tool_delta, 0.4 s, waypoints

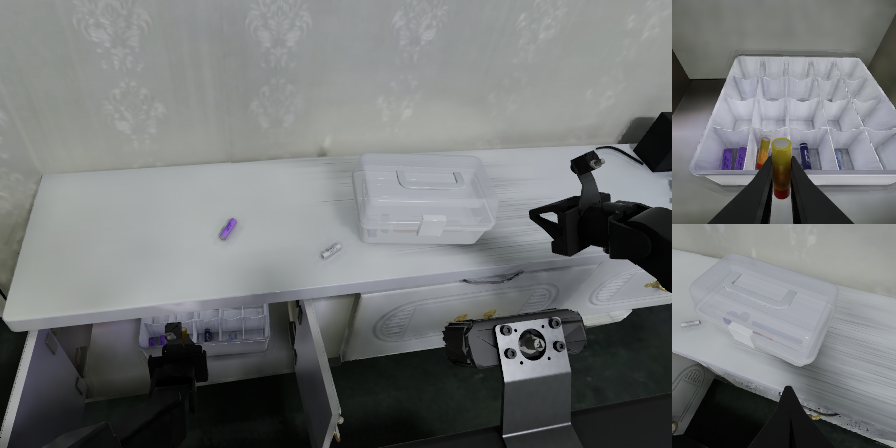R 381 504 515, -43 58 70, 85 -1 52, 0. L -201 892 468, -13 40 91, 99 -1 15, 12. Base. Camera 1022, 9 73 67, 99 -12 0

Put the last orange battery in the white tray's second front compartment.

L514487547500490502488 B500500500
